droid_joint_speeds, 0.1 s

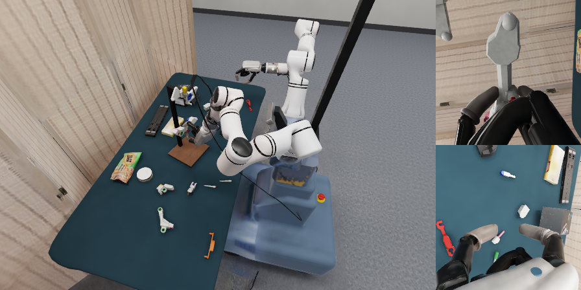R joints -5 -53 6 -105 -101 85 -3, 284 -376 239, 48 31 -82, 85 9 52, 29, tips 14 94 120, 4 122 150, -8 77 94, -25 82 78, -43 76 77. L joints -58 -56 -79 -111 -91 83 -29, 432 143 337, 99 -9 -7, -5 15 -99, 22, tips 18 95 116, 44 116 141, 34 76 79, 51 74 70, 61 81 51. Camera 133 785 1053, 15 -63 -76, -97 -24 0

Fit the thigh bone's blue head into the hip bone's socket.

[0.00, 0.00, 0.00, 0.00, 0.00, 0.00, 0.00, 0.65, 0.000, 0.000, 0.000, 0.000, 0.000, 0.000, 0.000, 0.000, 0.000, 0.000, 0.000, 0.000, 0.000, 0.000, 0.000, -0.49, -0.20, 0.02, 0.03, 0.11, -0.09, -0.36, 1.00, 0.000, 0.000, 0.000, 0.000, 0.000, 0.000, 0.000, 0.000, 0.000, 0.000, 0.000, 0.000, 0.000, 0.000, 0.000]
